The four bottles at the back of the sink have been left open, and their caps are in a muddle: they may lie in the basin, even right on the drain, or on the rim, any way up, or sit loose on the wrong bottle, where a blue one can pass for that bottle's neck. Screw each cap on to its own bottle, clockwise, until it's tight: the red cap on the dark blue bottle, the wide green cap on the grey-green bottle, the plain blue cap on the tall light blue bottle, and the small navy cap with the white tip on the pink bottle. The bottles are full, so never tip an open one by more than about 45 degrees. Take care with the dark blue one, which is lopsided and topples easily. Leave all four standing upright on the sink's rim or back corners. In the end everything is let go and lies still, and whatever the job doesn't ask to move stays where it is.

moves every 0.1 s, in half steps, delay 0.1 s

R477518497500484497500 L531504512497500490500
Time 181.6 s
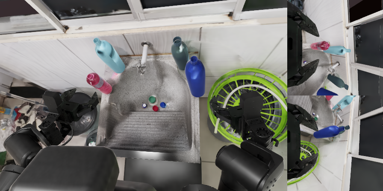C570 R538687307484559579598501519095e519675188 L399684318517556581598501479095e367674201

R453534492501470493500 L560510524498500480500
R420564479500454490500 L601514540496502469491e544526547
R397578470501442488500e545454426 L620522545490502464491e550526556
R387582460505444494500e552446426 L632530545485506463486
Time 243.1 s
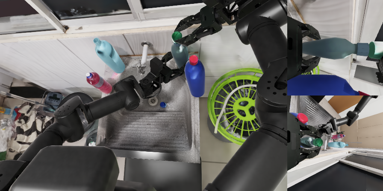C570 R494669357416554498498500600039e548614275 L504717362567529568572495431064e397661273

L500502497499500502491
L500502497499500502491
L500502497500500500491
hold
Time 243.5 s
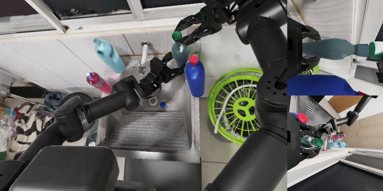C570 R494669357416554498498500600039e548614275 L504717362567529568572495431061e397660273

hold
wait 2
R500504497
R501506496
R502514497
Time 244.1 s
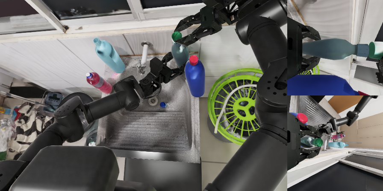C570 R494669357415553498498500600039e548614275 L504717362567529568572495431061e397661273

R504518498
R503522500
R500522500
R501526498
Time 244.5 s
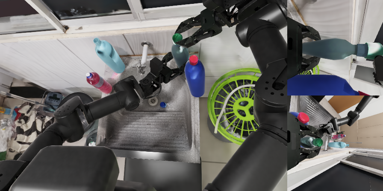C570 R494672357415553498498500600039e548616275 L504717362567529568572495431061e397661273

R504528501
R504522501500516500490
R505516504498534499490
R512516494497550498490 L504502498
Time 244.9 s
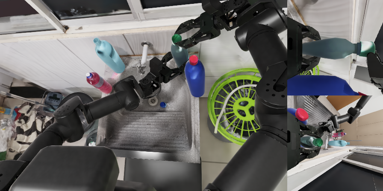C570 R493674358415552506506499600039e551616272 L503717363567529569573495432061e396661273

R515516491498560496490 L505500496
R515516487495564496490 L506500495
R514514485495564496490 L505500494
R514514485497564498490 L504500495
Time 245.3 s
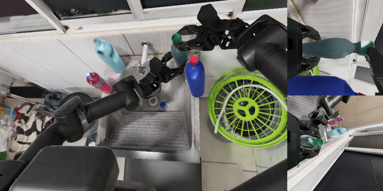C570 R494675360425552542548499587038e567610257 L503717363566529569573495432061e397661273

R514514485497564498490 L505500496
R513514487497564498490
R507514488496564499490
R501512488497562500490
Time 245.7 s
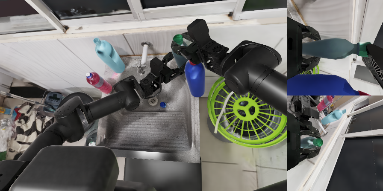C570 R496675360454552572584499554038e572609249 L504717362567529568572495431061e397661273

R500508490498562499490 L495502504
R496506492497562500490 L494500505
R493506492499562502490 L494500505
R491508493500550500490 L494500505
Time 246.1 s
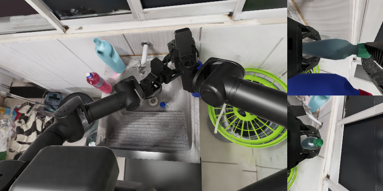C570 R499676359499553585600500502038e567614255 L505717361568529568572495431060e397661273

R488506493500538500490 L494500505
R490506497499520502490 L495500506
R490504497 L496500505
R497502498
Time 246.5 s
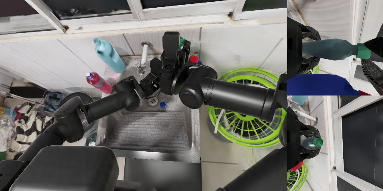C570 R498676359513553584599500484038e561619262 L504717362567529568572494431060e397661273

hold
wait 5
R499504504498498499520
R499504507498498499520
R503504510500500500516
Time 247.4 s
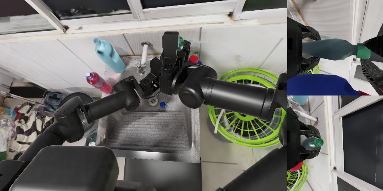C570 R497677358513554583599500485046e561619262 L504717362567529568572495431060e397661273

R507500513503502500506
R503500512503476500500
R497498508500450500500
R512492504501434498500
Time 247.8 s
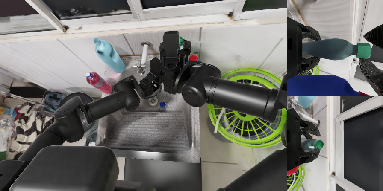C570 R495679360495554584600501505057e564617259 L504717362567529568573495431060e397661273

R516490505504454498500
R517488508504454498500
R505494504501458498500
R517494508501454498500
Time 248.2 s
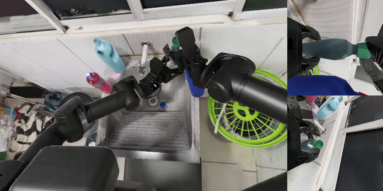C570 R493678359466553578592501539057e570612251 L503717362567529569573495432060e397661273

R508496503501458498500
R517496508502452497500
R508496503501456498500
R514496508501452498500
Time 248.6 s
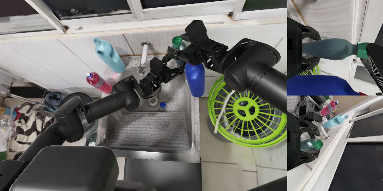C570 R493678358441553561572501569057e571610251 L503717362567529569573495431060e397661273

R504498501501458498500
R511500509502450497500
R503500502501456498500
R510506510502462497500
